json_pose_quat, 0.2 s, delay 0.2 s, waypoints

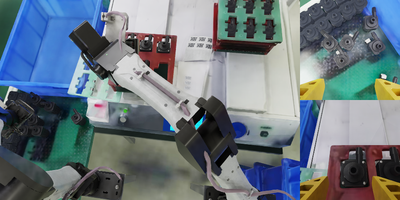R 423 168 326, 77 0 -64, 1 -100 1, 49. L 169 503 223, 23 36 -90, 85 -53 0, 56. Camera 54 6 880, 32 9 -94, 13 -99 -6
{"right": {"position": [0.423, 0.168, 0.326], "rotation": [0.000, 0.905, 0.005, 0.426], "gripper": 0.049}, "left": {"position": [0.169, 0.503, 0.223], "rotation": [0.106, -0.853, -0.474, -0.191], "gripper": 0.056}}

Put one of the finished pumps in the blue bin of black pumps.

{"right": {"position": [0.436, 0.164, 0.307], "rotation": [0.000, 0.905, 0.007, 0.425]}, "left": {"position": [0.168, 0.503, 0.223], "rotation": [0.104, -0.855, -0.472, -0.189]}}
